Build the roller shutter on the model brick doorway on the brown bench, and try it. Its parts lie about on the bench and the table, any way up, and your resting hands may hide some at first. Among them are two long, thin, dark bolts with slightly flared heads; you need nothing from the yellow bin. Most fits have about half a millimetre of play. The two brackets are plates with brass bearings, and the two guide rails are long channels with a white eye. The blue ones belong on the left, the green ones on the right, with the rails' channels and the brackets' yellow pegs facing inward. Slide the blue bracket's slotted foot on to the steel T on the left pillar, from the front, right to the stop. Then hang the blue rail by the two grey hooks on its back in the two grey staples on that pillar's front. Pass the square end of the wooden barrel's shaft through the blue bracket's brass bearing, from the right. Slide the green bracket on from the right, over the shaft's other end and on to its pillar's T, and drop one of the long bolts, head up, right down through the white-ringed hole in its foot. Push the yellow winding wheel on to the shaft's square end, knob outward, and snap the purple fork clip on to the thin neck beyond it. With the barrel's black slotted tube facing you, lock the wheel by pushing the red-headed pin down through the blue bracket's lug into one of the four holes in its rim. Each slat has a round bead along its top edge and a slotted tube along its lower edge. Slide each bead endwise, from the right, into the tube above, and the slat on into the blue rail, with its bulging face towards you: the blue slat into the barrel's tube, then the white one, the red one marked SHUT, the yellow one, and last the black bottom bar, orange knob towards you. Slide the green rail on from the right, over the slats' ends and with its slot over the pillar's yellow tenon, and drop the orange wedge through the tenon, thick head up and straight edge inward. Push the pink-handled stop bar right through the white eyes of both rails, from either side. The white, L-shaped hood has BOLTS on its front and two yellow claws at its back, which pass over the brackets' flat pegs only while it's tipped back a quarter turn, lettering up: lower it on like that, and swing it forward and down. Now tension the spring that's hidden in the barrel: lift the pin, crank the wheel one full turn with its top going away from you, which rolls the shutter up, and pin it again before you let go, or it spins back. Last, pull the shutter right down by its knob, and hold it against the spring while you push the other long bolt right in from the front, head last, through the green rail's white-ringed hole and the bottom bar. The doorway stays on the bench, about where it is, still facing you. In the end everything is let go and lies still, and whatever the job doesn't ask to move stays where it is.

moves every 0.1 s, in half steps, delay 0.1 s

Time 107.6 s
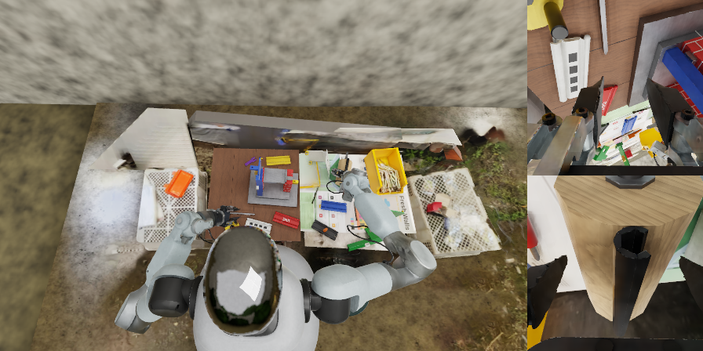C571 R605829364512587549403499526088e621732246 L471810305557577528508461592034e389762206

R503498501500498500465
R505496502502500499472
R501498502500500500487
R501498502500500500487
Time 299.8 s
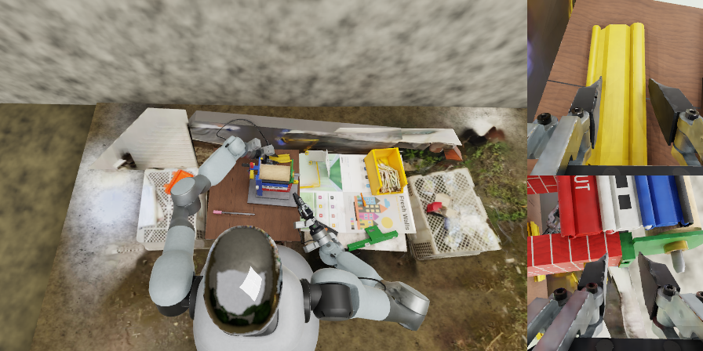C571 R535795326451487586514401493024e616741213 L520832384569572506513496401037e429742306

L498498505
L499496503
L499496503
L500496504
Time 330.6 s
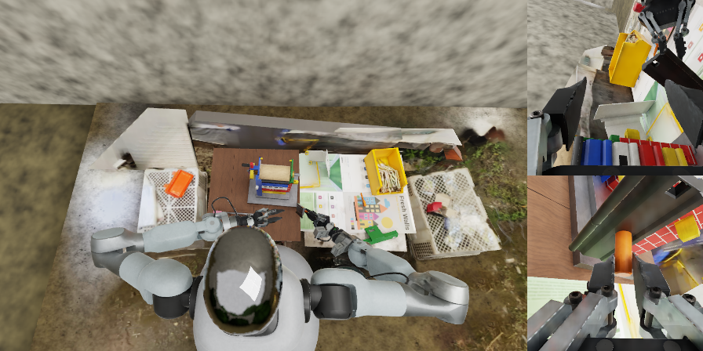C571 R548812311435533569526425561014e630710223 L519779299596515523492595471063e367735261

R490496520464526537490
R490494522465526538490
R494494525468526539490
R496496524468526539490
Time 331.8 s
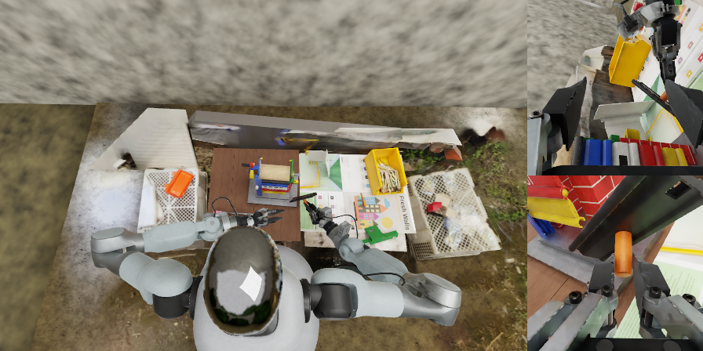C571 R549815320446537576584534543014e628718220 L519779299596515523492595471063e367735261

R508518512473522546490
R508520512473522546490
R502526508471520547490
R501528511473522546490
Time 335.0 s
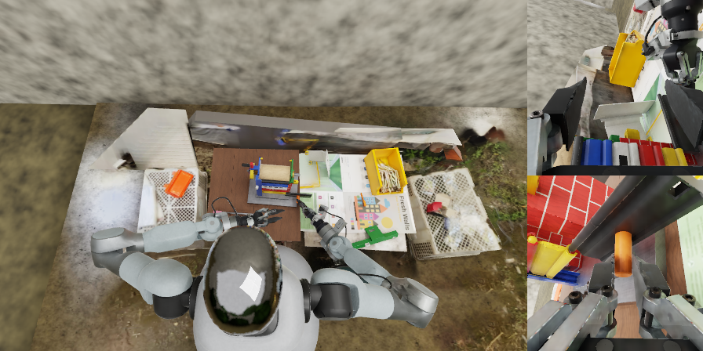C571 R540823325446532578552585501014e620735216 L519779299596515523492595471063e367735261

R487500500
R489500501
R493500499
R497500499
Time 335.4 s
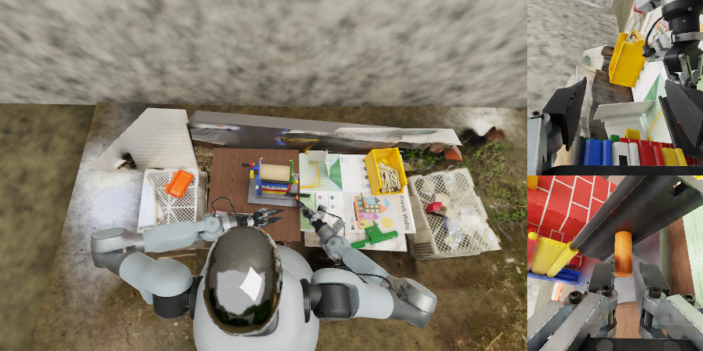C571 R539823325446532578552585501014e620736216 L519779299596515523492595471063e367735261

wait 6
R472500502
R446500503497500499490
R431498504
R431496504496500502490
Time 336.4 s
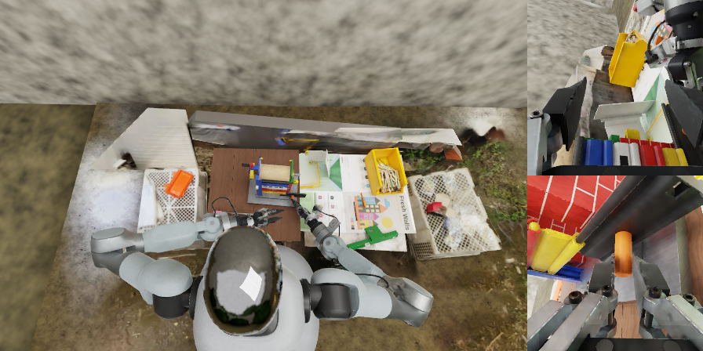C571 R532824326446534577553585500014e618739216 L519779299596515523492595471063e367735261

R434496505495500503490
R438496505
R459496502e481526491
R467498500498500501490e482522491
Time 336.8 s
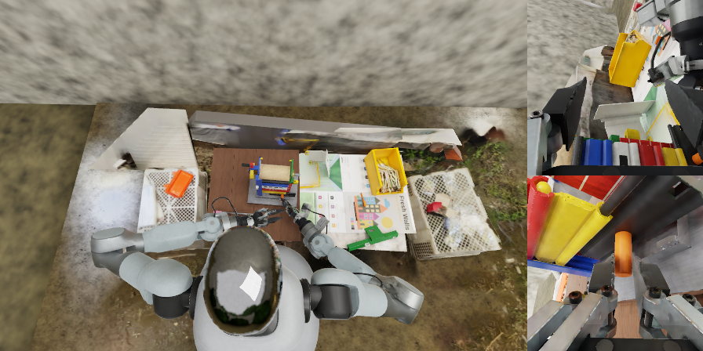C571 R520823327446535577552585498014e614745217 L519779299596515523492595471063e367735261

R472500502
R470498501
R478500501497500499490
R483500501
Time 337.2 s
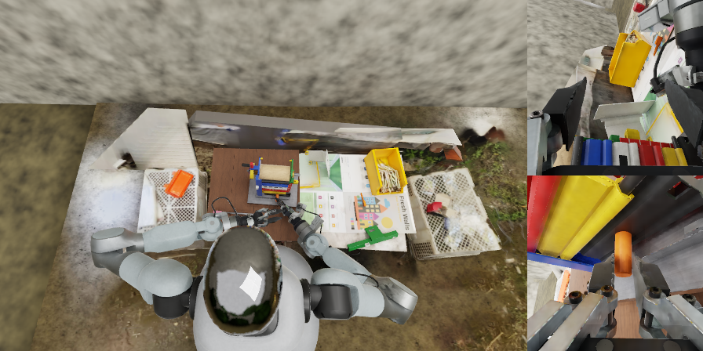C571 R515823327446535576552585497014e611749216 L519779299596515523492595471063e367735261

R483498501
R484500499
R491500500
R494500501
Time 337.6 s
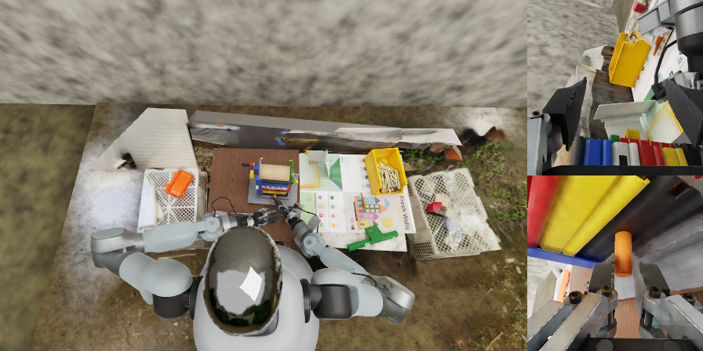C571 R511823327446536576552585496014e610751216 L519779299596515523492595471063e367735261

R492500502
R487500501
R487500501
R491500500
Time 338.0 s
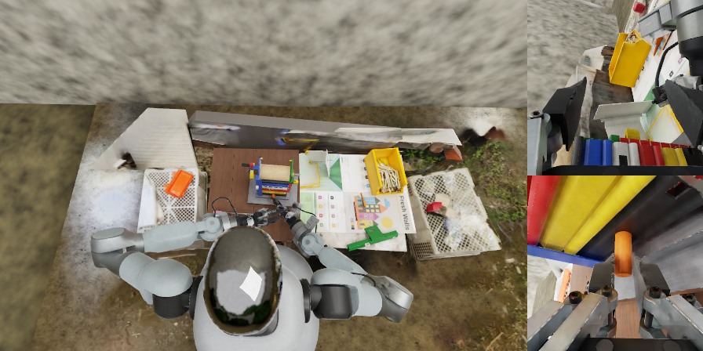C571 R510823328446536576552585496014e609752216 L519779299596515523492595471063e367735261

hold
hold
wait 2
R500500500500500500522
R500500500500500500522
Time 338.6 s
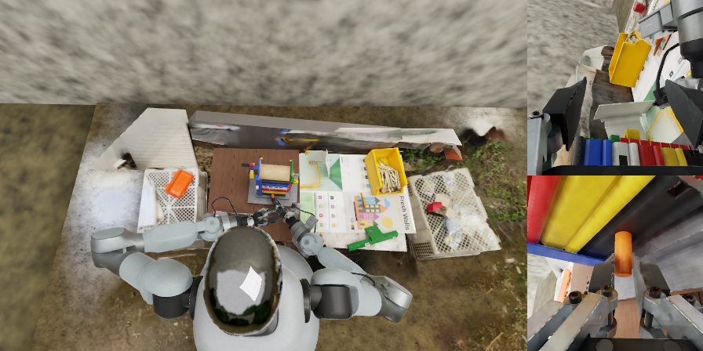C571 R509823328446536576552585496014e608752217 L519779299596515523492595471063e367735261

R500500500500500500519
R500500500500500500508
hold
hold
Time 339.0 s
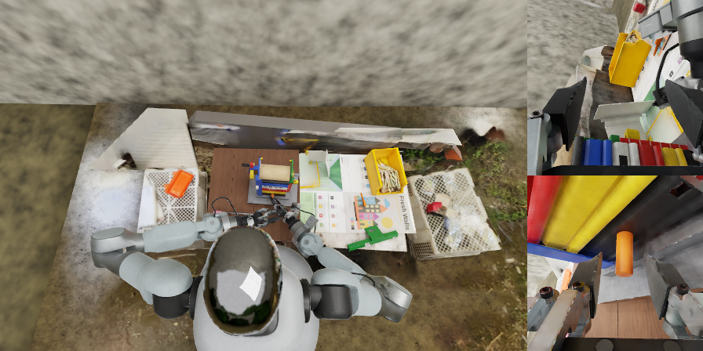C571 R509823328446536576552585496034e608752217 L519779299596515523492595471063e367735261

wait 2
R505500496
R507498490
R515494480
R519490474
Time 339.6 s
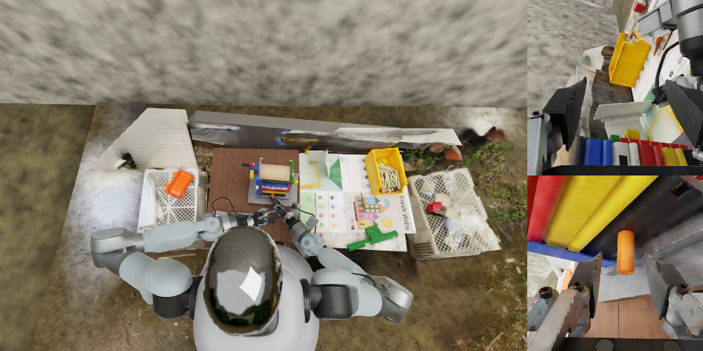C571 R509822326446536576552585497034e610751216 L519779299596515523492595471063e367735261

R532482456
R543474440
R531486457
R508496485
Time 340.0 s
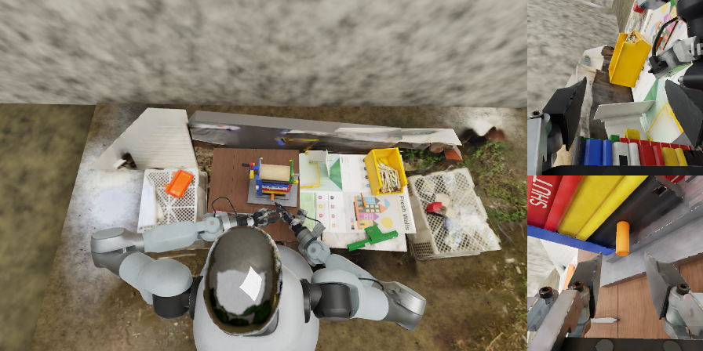C571 R515819318446536576552585496034e615743212 L519779299596515523492595471063e367735261

hold
hold
hold
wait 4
R531500490497496493540
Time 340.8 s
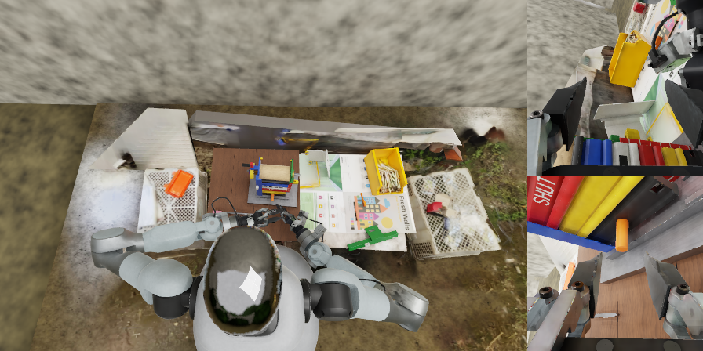C571 R516818317446536576552585496034e617740212 L519779299596515523492595471063e367735261

R559498479493492486540
R594496469491486476540
R607494461489482472525
R618492460488482470513
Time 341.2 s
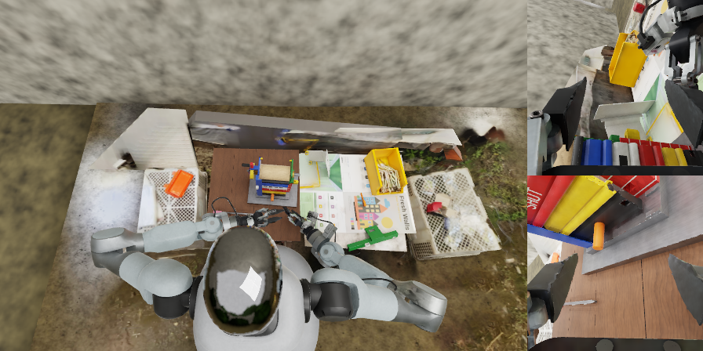C571 R530818312446547570562578496077e624725215 L519779299596515523492595471063e367735261

R615492457488482470505
R615494457487482468500
R617496456487482468500
R617496456487480468500
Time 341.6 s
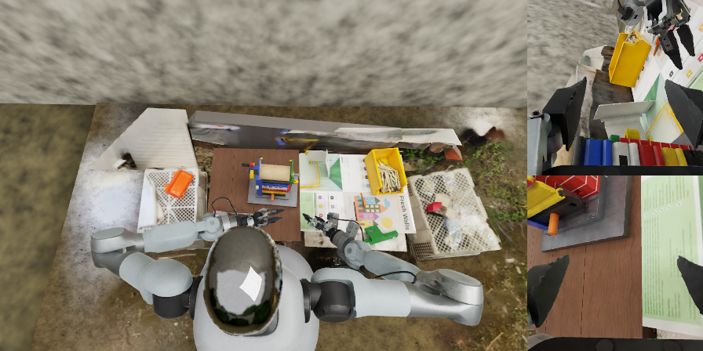C571 R552817305450562561576564498085e631698224 L519779299596515523492595471063e367735261

R621498452486482469500
R624498453486484469500e472386577
R624500453485482467500e466402573
R623498456487480467500
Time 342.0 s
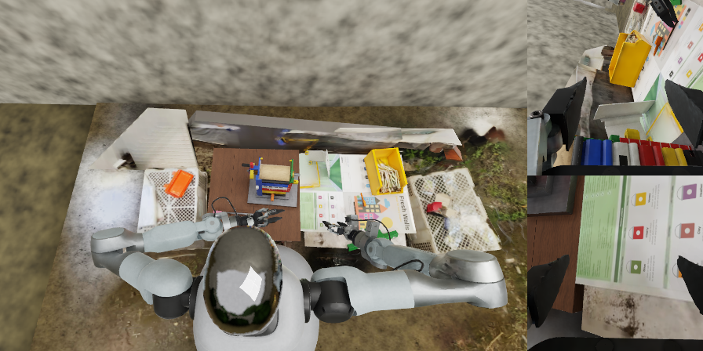C571 R579815295459578547590544504085e627671238 L519779299596515523492595471063e367735261

R625496457487482468500
R626498454486484469500
R627496456487484468500
R627496456487484468500
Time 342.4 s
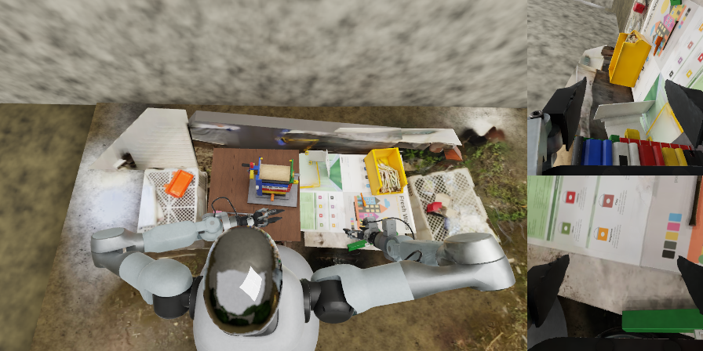C571 R600815288470588536595527512085e622658247 L519779299596515523492595471063e367735261

R629496455487484468500
R616496461488486470500
R605494464488488475500
R576496473492490482500e495494503
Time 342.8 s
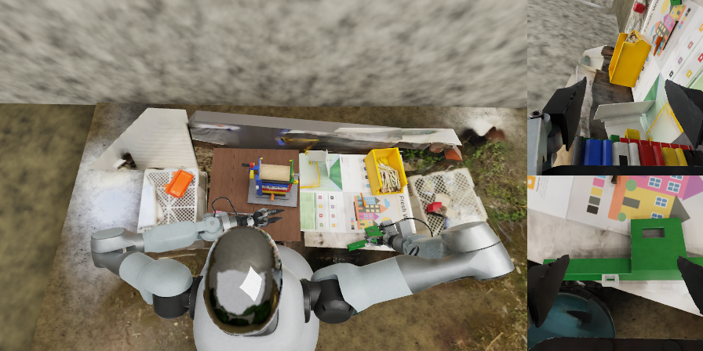C571 R626814279488596525597506523085e617653253 L519779299596515523492595471063e367735261

R560498478493494486500e499496498
R531498490497498493500
R514498496
R505500497
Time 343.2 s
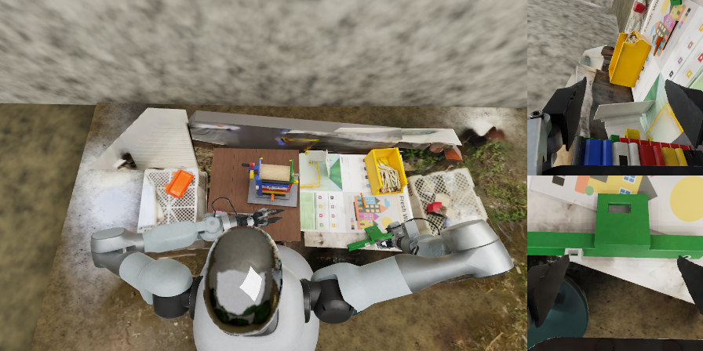C571 R635813276494598521596500527085e617652254 L519779299596515523492595471063e367735261

R505500496
R505500496
R505500497
R505500497
R505500497
R505500496
R503500496
R503500496
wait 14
R500526504
R498546510
R495548513
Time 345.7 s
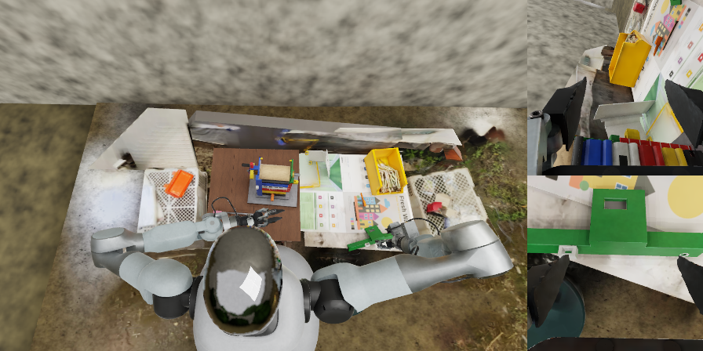C571 R636815276496598520596499527085e617653253 L519779299596515523492595471063e367735261

R498538514
R499530512
R496518506
R498514505
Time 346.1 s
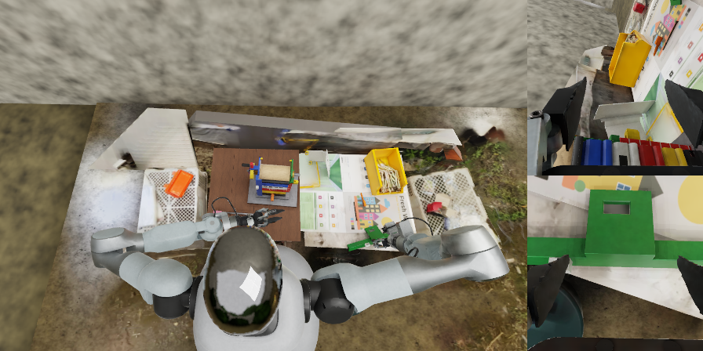C571 R636823277495598520596499527085e622661252 L519779299596515523492595471063e367735261

R498516505
R498516505
R498514505
R498512505
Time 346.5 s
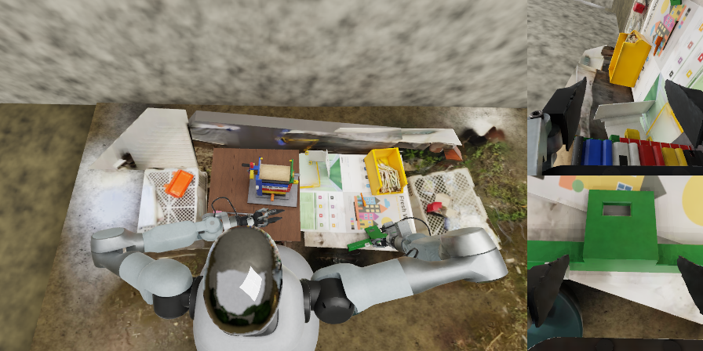C571 R635826278495598520596499527085e623664251 L519779299596515523492595471063e367735261

R498512505
R498512505
R498510505
R499506503502500499465
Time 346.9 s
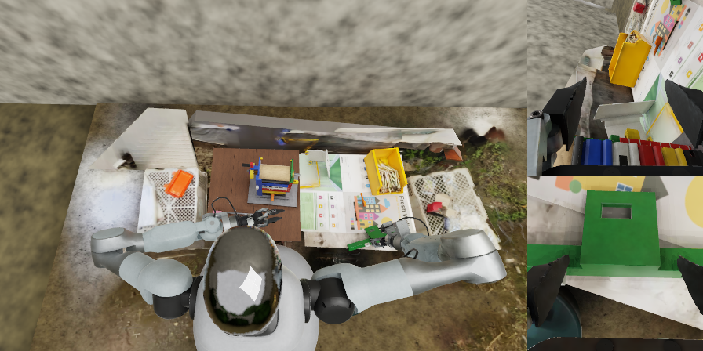C571 R635828279495598520596499527085e624666250 L519779299596515523492595471063e367735261

R499502503502500499465
R496502502501500502473
R496502500501500502487
R497502499501500502487
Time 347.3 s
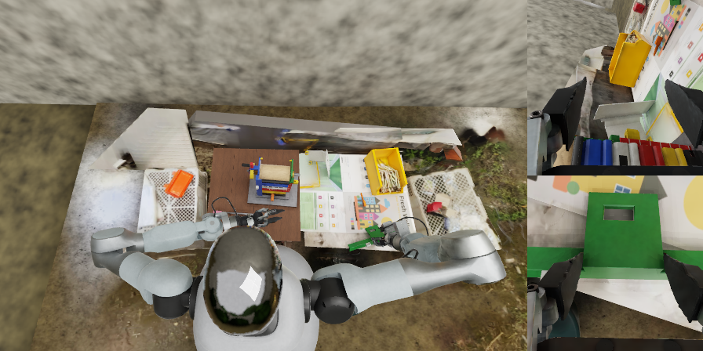C571 R636828279496598521596498527064e624666250 L519779299596515523492595471063e367735261

R496502500501500502487
R496502500
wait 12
R496474502
R493448503
R474432525501506511490
R451434543502510519490
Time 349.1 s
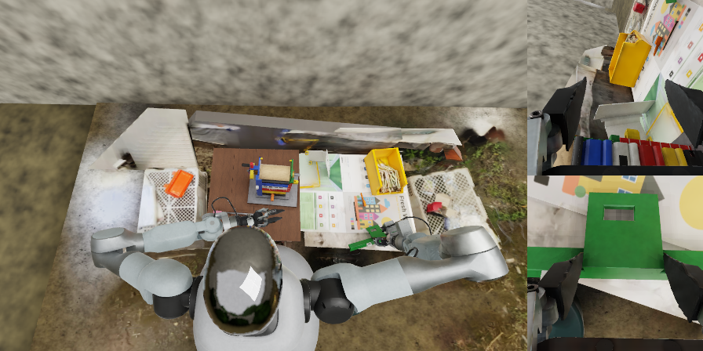C571 R634822279493598521596501526064e622661251 L519779299596515523492595471063e367735261

R430450562505512529490
R410466573504516538490
R405472584506518541490
R405470589506518541490e526536461
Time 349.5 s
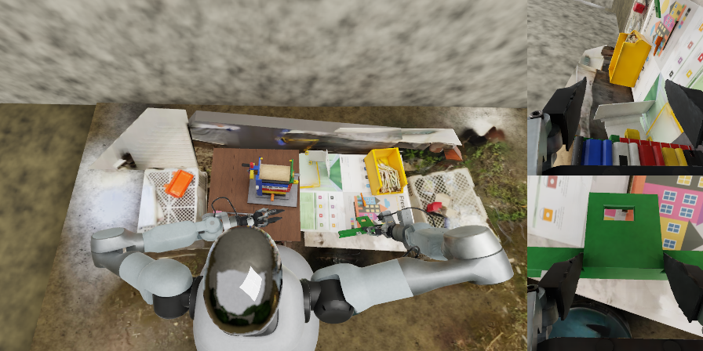C571 R618813291473593524596524516064e621658249 L519779299596515523492595471063e367735261

R407470585507520543490e529546458
R407468584510520544490
R410472573511520543490
R412474566511520543490
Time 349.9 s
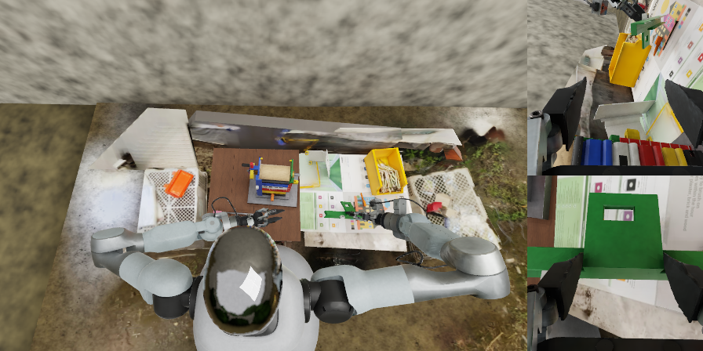C571 R598807306450580534585552504064e626667242 L519779299596515523492595471063e367735261

R415480553510520544490
R418480552510520546490
R421482544512522545490
R424482540511524543490
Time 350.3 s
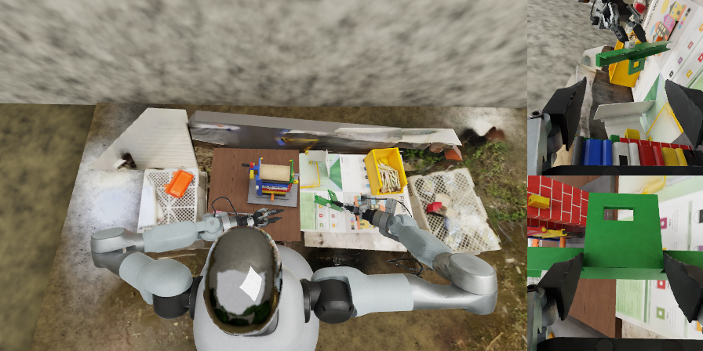C571 R580804317433558547565576498064e630686231 L519779299596515523492595471063e367735261

R425484533511524543490
R426484535512524545490
R426486535512524545490
R428490534511524543490
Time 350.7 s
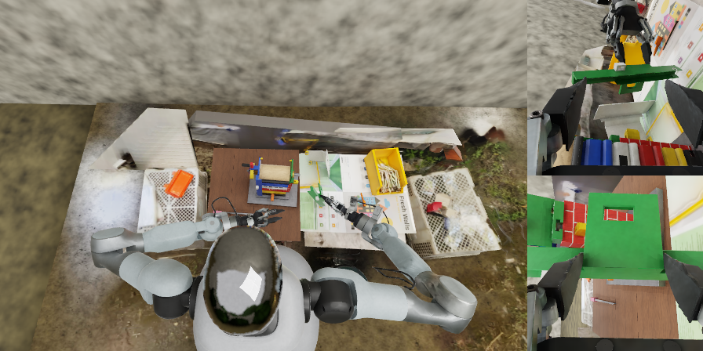C571 R564802323429532563537593495064e628711217 L519779299596515523492595471063e367735261

R427494532511524543490
R425496533512524545490
R437498525507516530490
R448502516502508514490
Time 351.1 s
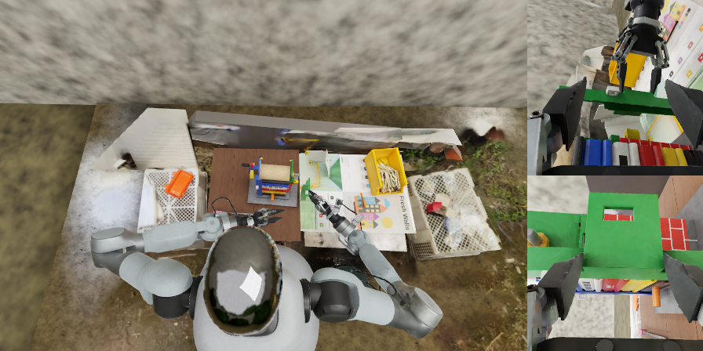C571 R549801328434506575508600498064e618735208 L519779299596515523492595471063e367735261

R465494514503502505490e473536490
R468494508503500505490e478530490
R488492508
R498494505
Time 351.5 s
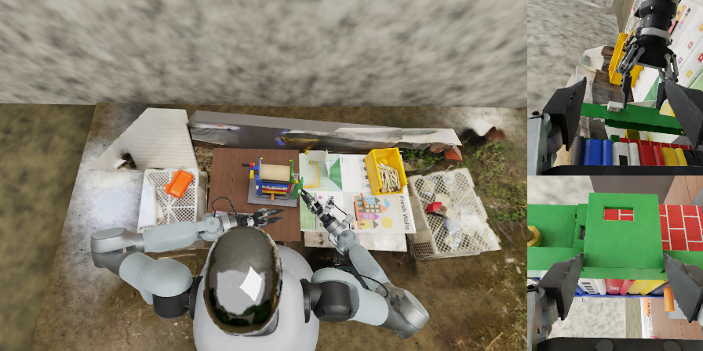C571 R542802330436502576503600499064e613743206 L519779299596515523492595471063e367735261

R502496504
R502496504
R501496502
R501496502
R501496502
R501496502
R501496502
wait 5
R494500501501500502490
R489502501500500504490
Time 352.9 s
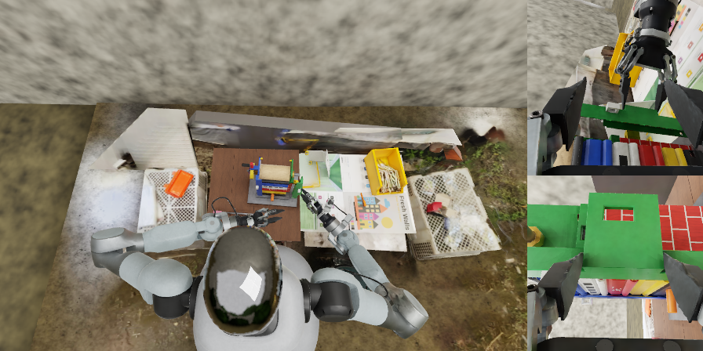C571 R542801330436502577502600500064e613744206 L519779299596515523492595471063e367735261

R484504499
R483506497
R484504499
R485502501
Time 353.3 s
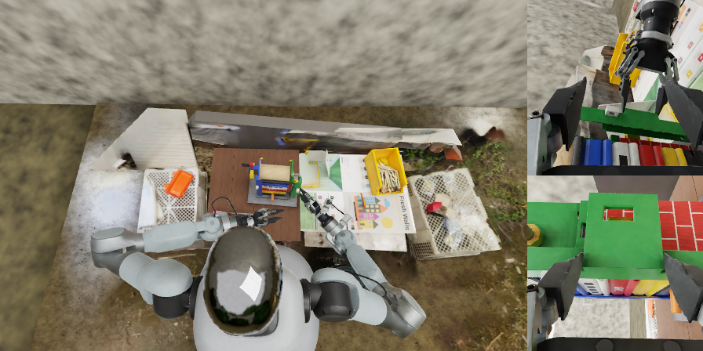C571 R540801331436500577501600500064e612745206 L519779299596515523492595471063e367735261

R487502500
R487502500
R486504498
R483504497
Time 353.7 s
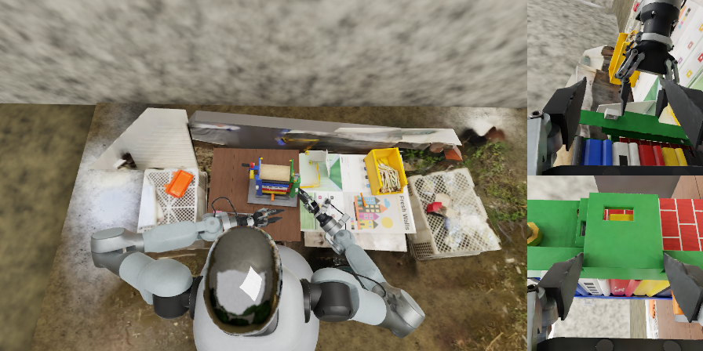C571 R539801331436500577501600500064e611746206 L519779299596515523492595471063e367735261

R485504496
R485504496
R487504495
R487504495
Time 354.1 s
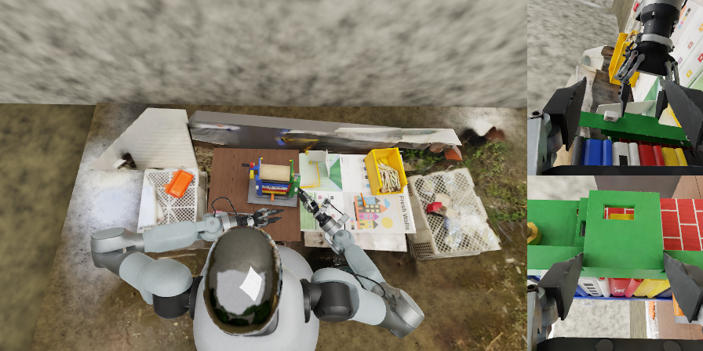C571 R538801331436500577501600500064e611746206 L519779299596515523492595471063e367735261

R489504494
R489504496
R489504496
R489504494
R489504496
R489504496
R489504496
R489504496
R489504496
R499504494
R508504494
R517504494
R524506495
R518506496
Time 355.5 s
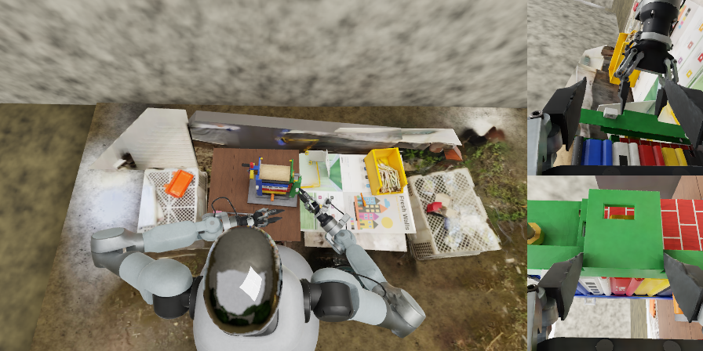C571 R540801331436500576500600500064e612745207 L519779299596515523492595471063e367735261

R507506497
R501504497
R501504497
R501504497
R501504497
hold
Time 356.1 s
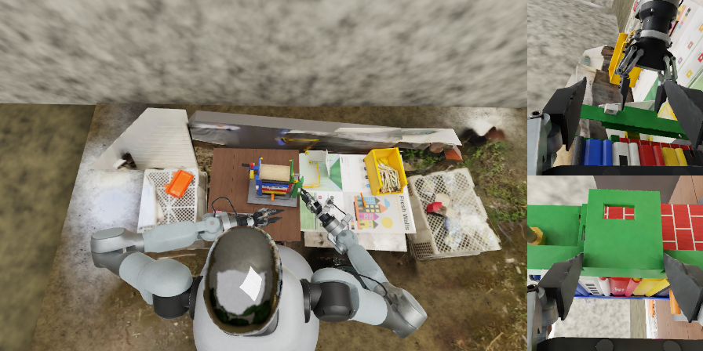C571 R541801331436500577500600500064e612745207 L519779299596515523492595471063e367735261

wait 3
R497502499503494501490
R496504497504486500490
R496504502502492499490
R495502504
